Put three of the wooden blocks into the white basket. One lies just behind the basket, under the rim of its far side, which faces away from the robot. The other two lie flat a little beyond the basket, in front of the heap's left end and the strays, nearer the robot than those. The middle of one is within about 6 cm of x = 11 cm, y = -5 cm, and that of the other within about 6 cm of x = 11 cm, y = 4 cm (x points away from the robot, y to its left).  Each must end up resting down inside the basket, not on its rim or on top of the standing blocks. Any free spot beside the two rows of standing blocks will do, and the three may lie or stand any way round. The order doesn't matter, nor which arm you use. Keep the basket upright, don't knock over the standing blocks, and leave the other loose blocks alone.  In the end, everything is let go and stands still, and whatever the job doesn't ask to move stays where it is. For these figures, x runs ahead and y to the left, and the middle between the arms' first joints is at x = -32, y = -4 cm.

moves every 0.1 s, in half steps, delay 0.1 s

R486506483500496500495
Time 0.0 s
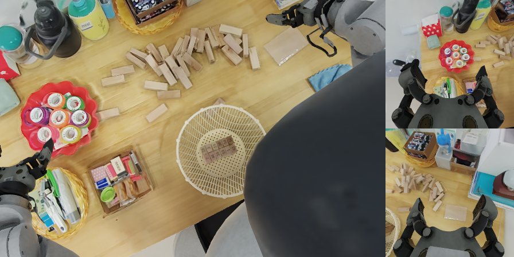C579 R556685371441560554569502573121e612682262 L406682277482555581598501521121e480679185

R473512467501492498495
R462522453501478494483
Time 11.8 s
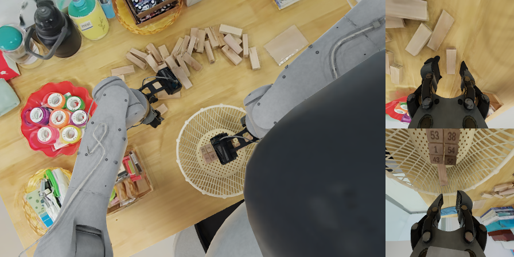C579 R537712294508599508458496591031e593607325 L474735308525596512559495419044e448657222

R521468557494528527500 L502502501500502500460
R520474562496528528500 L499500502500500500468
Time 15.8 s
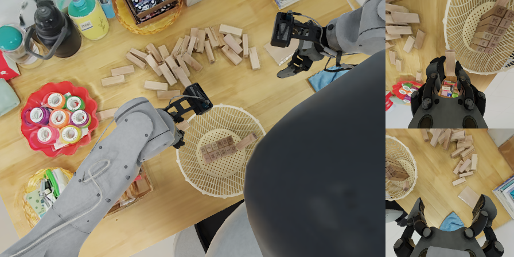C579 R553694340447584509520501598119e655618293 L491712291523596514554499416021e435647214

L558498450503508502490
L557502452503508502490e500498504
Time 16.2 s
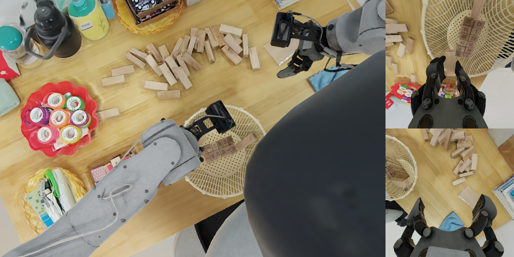C579 R553694340447584509520501598119e655618293 L502711282522596516551503414021e436647214

L559508455503508502490
L559514455503508502490
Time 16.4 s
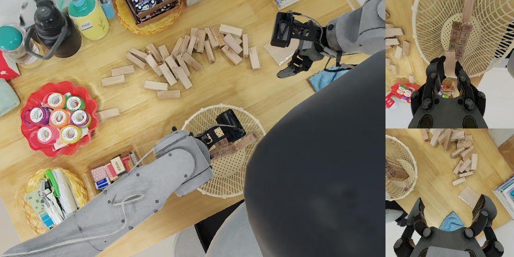C579 R553694340447584509520501598119e655618293 L508712278521596517549505413021e436648215

L560518453502508501490e516508520
L560526458502508501490e519508527
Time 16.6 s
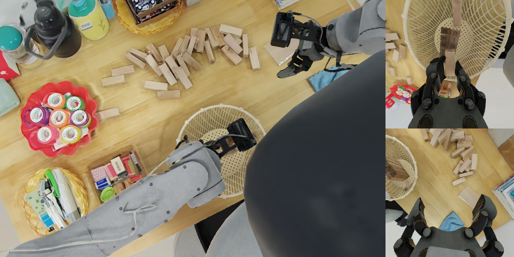C579 R553694340447584509520501598119e655618293 L513713273521596518548506412021e438650216

L556532465504508505490
L550540475503508504490
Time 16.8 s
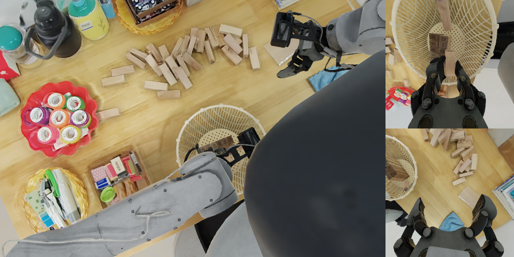C579 R553694340447584509520501598119e655618293 L519716270520596519546508411021e440651218

L540542481501506503490
L527536492e516504520
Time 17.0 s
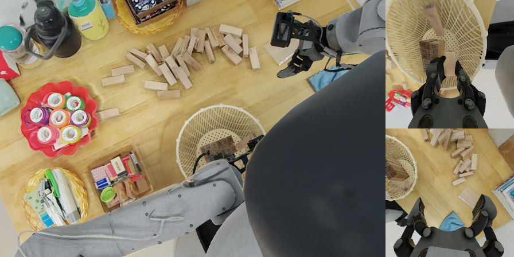C579 R553694340447584509520501598119e655618293 L523720268519596520543510410021e443653220

L521530496e511498522
L511526504502504501490
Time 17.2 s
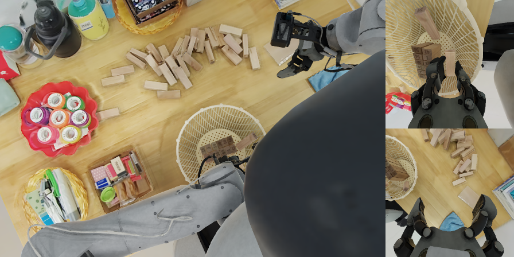C579 R553694340447584509520501598119e655618293 L526723267519596520543509410021e445654222

L509524505
L508520502
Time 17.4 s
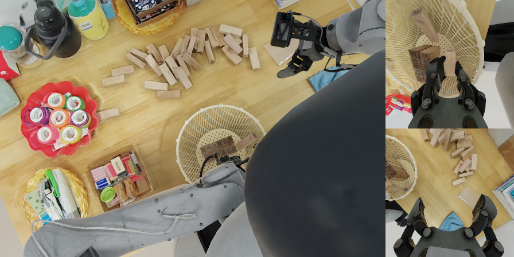C579 R553694340447584509520501598119e655618293 L527725268519596520542510410021e445654223

L507512499
L506512501e504494514
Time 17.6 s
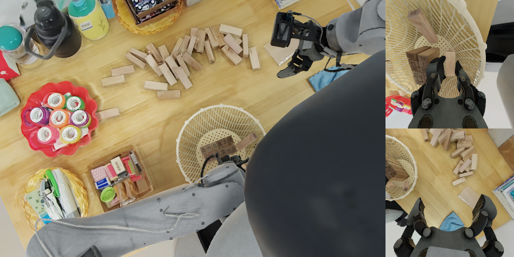C579 R553694340447584509520501598119e655618293 L527727268519596520542510410021e446654223

L505512503e505492516
L502514505
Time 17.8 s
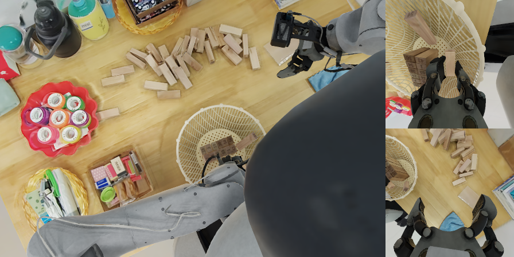C579 R553694340447584509520501598119e655618293 L528728268520596520542510410021e447654224

L503514506
L503510504
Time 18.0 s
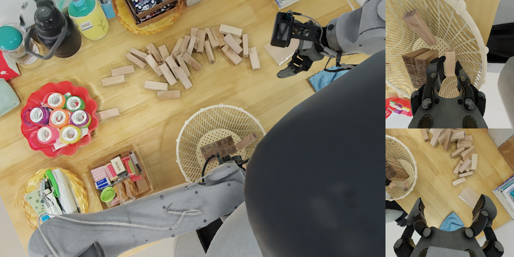C579 R553694340447584509520501598119e655618293 L528730268519596520542510410021e447654225

L503504499500500500514
L503500499500502500511
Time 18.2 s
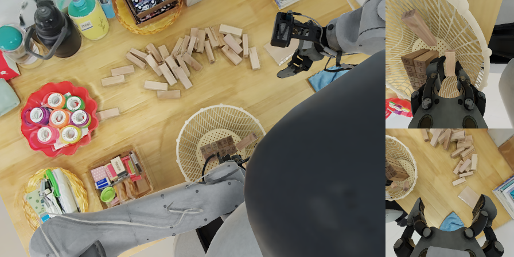C579 R553694340447584509520501598119e655618293 L528730269519596520542510410021e447654225

L502500501500502500509
hold
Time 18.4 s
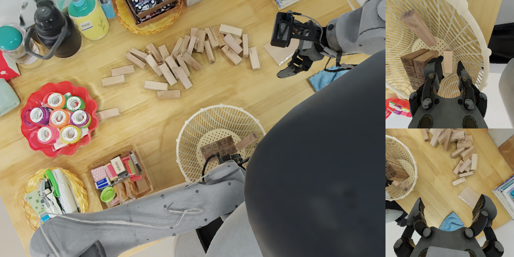C579 R553694340447584509520501598119e655618293 L528730268519596520542510410031e447654225

hold
hold
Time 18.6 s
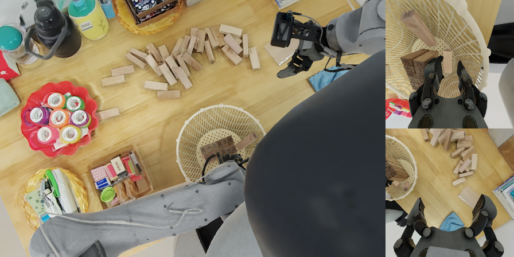C579 R553694340447584509520501598119e655618293 L528730268519596520542510410031e447654225

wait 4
L499484497
L498470495
L488444500500494500500
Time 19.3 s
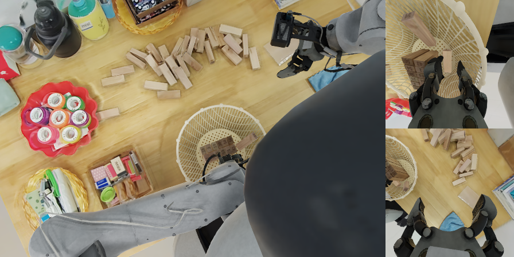C579 R553694340447584509520501598119e655618293 L529729268520596520541510409031e447653225

L476430507501488498500
L465434526502478497500
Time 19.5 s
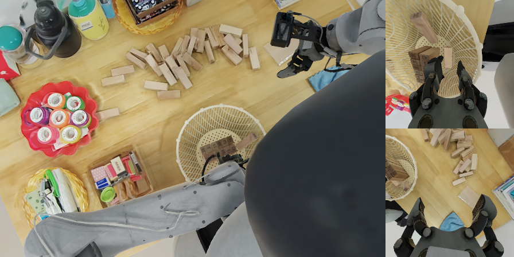C579 R553694340447584509520501598119e655618293 L527723268519596520543510410031e445652225

L455450535500468496500e471468498
L451464546501464494500e474470497
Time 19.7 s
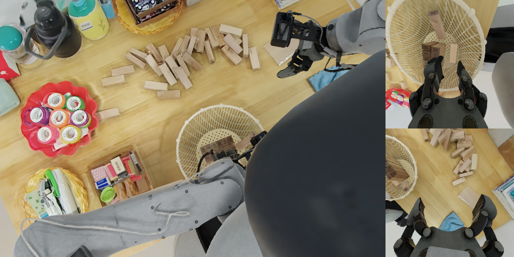C579 R553694340447584509520501598119e655618293 L524717270519596521551509415031e443649225

L451474551503464495500
L450484552500464496500
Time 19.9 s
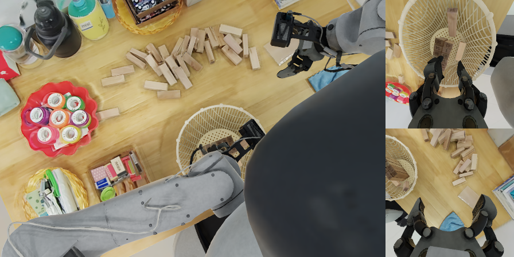C579 R553694340447584509520501598119e655618293 L519714274518595524562508422031e440647224

L450488552500464496500
L450492552501462494500
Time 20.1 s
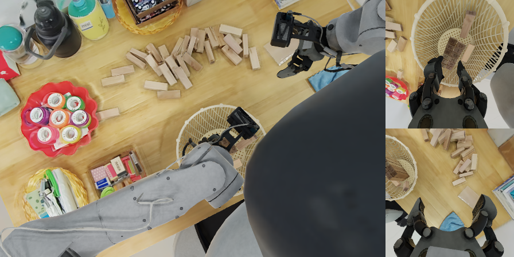C579 R553694340447584509520501598119e655618293 L514712279517595526571507430031e439646223

L451496551501462494500e491486500
L452498553498464495514e493486505
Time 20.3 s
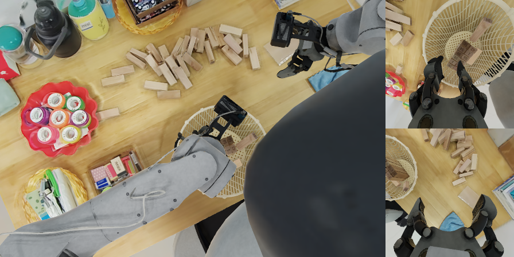C579 R553694340447584509520501598119e655618293 L510712284516595529580505440031e439645223

L450498557500464496514
L453500556500464496520
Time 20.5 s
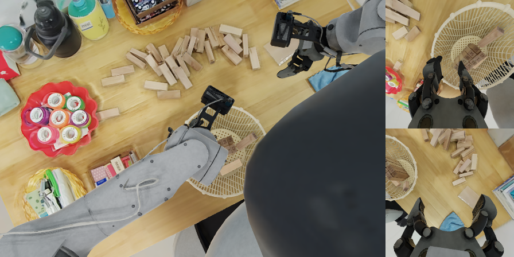C579 R553694340447584509520501598119e655618293 L505711289514594530587503451039e438644223

L456504554501464494513
L456506554501464494519
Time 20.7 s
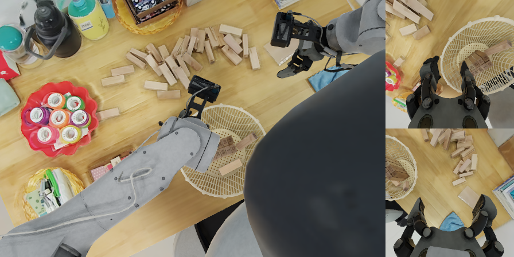C579 R553694340447584509520501598119e655618293 L500712295511594532593502462051e438645223

L456510554499464493513
L459514553498464495519
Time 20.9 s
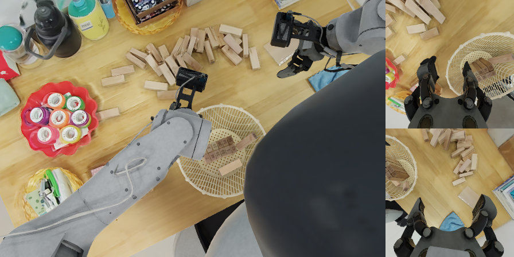C579 R553694340447584509520501598119e655618293 L496712300509594534597500474062e439646224

L459516553500462496513
L463524550500468496511
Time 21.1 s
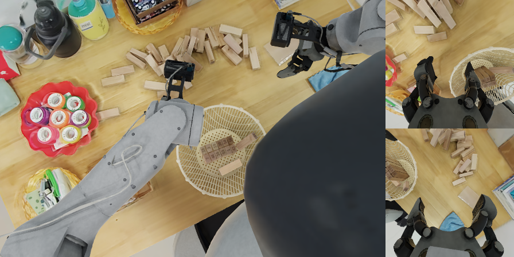C579 R553694340447584509520501598119e655618293 L492714305506594534599498487074e441647225

L465530547500474496505
L476522526499486497500
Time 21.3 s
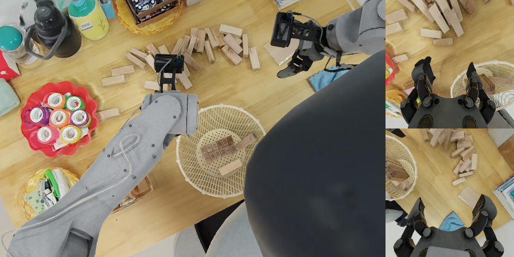C579 R553694340447584509520501598119e655618293 L488716310504593535600497497080e443648226

L483524518499494497500
L487528520
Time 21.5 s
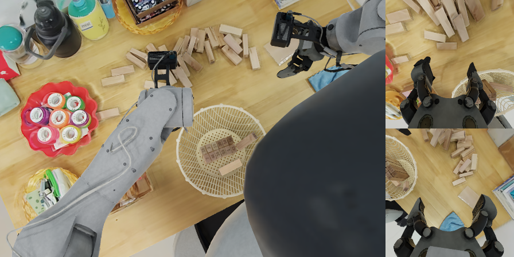C579 R553694340447584509520501598119e655618293 L486718313504593536600496501081e445649227

L483530518
L491522511
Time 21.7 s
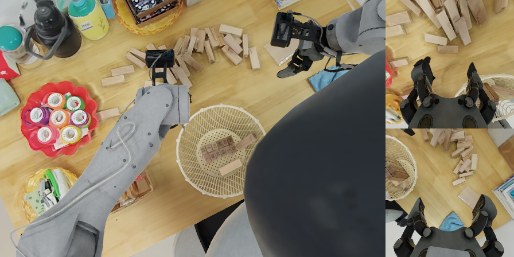C579 R553694340447584509520501598119e655618293 L484721315504593536600495502081e446650227

L494518506
L497518505
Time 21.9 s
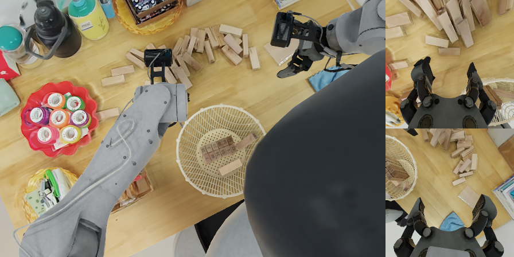C579 R553694340447584509520501598119e655618293 L483723316504593536600495502081e446651228

L496518503
L496516503
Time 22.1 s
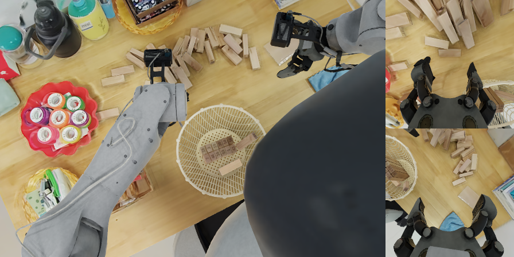C579 R553694340447584509520501598119e655618293 L483725316504593536600495502081e447651228

L499516502
L499514502
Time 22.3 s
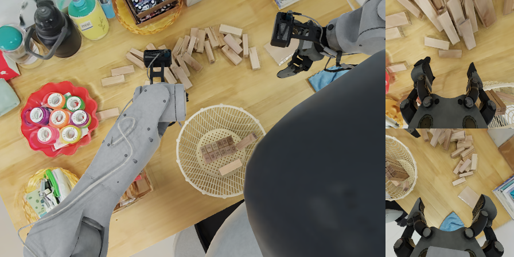C579 R553694340447584509520501598119e655618293 L483726317504593536600495502081e448652228

L499514502
L497510501
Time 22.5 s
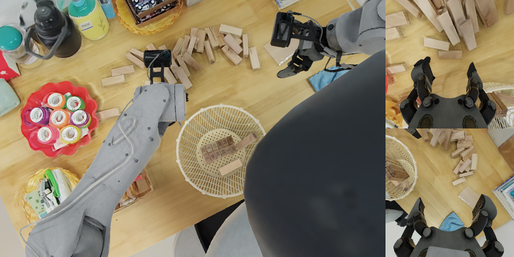C579 R553694340447584509520501598119e655618293 L483727317504593536600495502081e448652228

L500506500
hold
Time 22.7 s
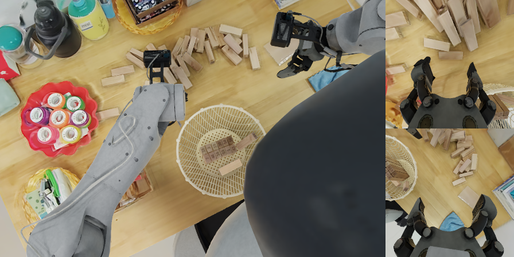C579 R553694340447584509520501598119e655618293 L482728317504593536600495502081e448652228

hold
hold
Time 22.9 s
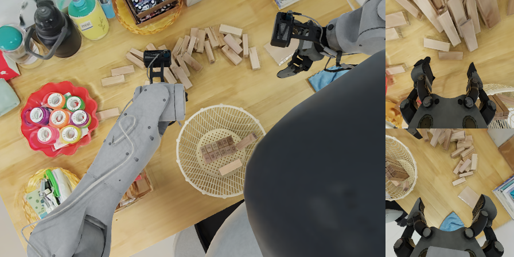C579 R553694340447584509520501598119e655618293 L482728317504593535600495502081e449653228

hold
L500516504
L499530511
L500536509
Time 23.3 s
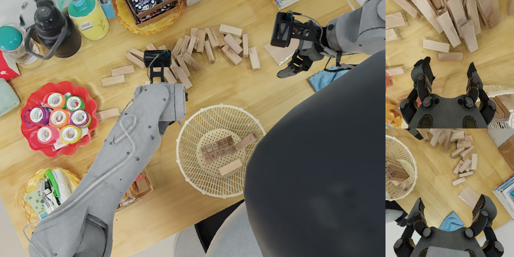C579 R553694340447584509520501598119e655618293 L482730318504593536600495502081e449653229

L501532507
L501524503
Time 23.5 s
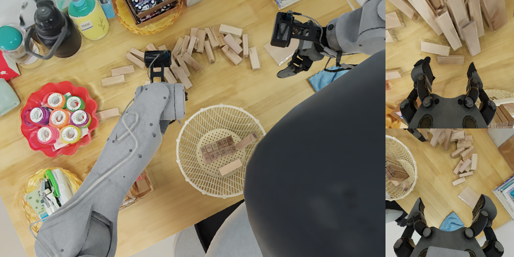C579 R553694340447584509520501598119e655618293 L482733320504593536600495502081e451654229

L499518502
L500510500500498500462
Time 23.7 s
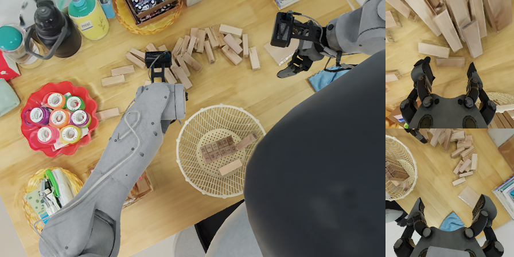C579 R553694340447584509520501598119e655618293 L482735320504593536600495502081e452655230

L500504500500498500462
L501500498500500500474
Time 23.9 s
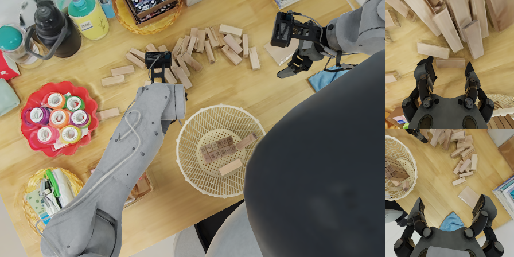C579 R553694340447584509520501598119e655618293 L482736320504593536600495502068e453655230

L500500500500500500480
L498500499500500500480
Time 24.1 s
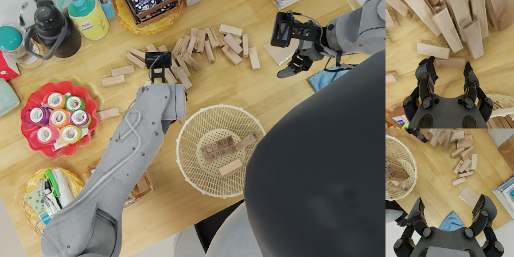C579 R553694340447584509520501598119e655618293 L482736320504593536600495503065e453655230

L498500499499500502480
L503488495
L508474490
L512458486
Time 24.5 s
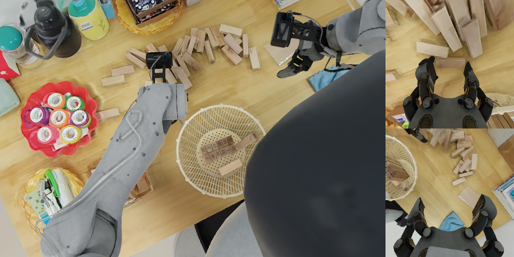C579 R553694340447584509520501598119e655618293 L483735319504594535600495503065e452655230

L512448482
L517450482
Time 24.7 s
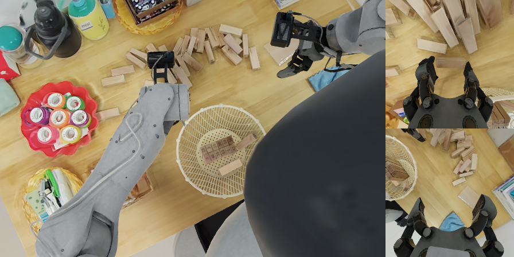C579 R553694340447584509520501598119e655618293 L485731318504594535600495503065e451654229

L518454485
L509474491
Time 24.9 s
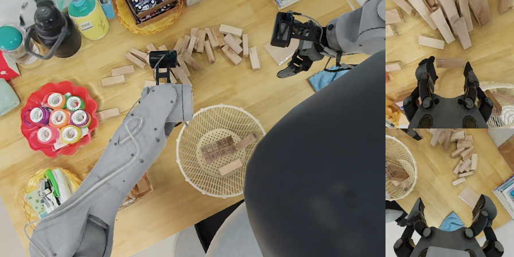C579 R553694340447584509520501598119e655618293 L487726316504594535600495503065e449652229

L499490497e500504496
L495500497e503508495
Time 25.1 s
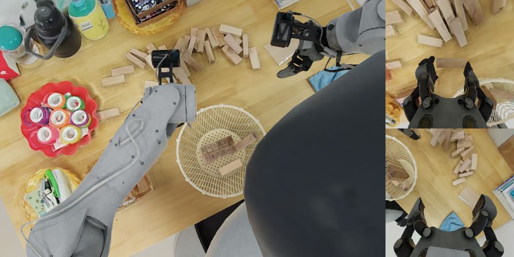C579 R553694340447584509520501598119e655618293 L488724316504593535600495502065e448652229

hold
hold
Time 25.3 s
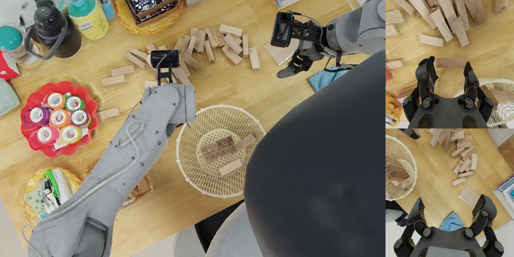C579 R553694340447584509520501598119e655618293 L487724315503593535600495503065e449653228

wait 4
L513486498
L525470496497500501490
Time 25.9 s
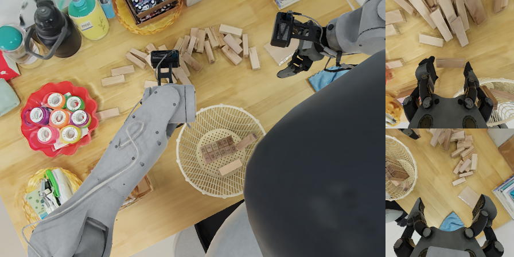C579 R553694340447584509520501598119e655618293 L488723315503594535600495503065e449653228

L543458489492504502490
L553454484489506503490
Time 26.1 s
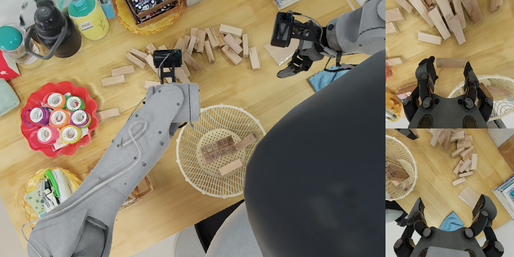C579 R553694340447584509520501598119e655618293 L490720314503594533600496503065e449651230

L557460477488506505490
L554466473488506505490
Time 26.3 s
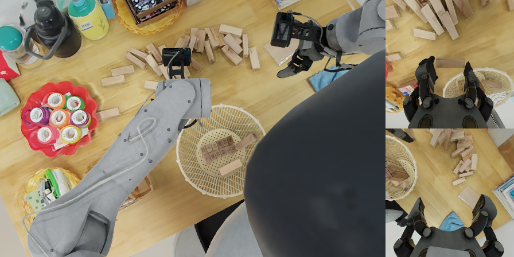C579 R553694340447584509520501598119e655618293 L495716311502596528600497502065e450649233

L555480467486508504490
L555488462486506504490
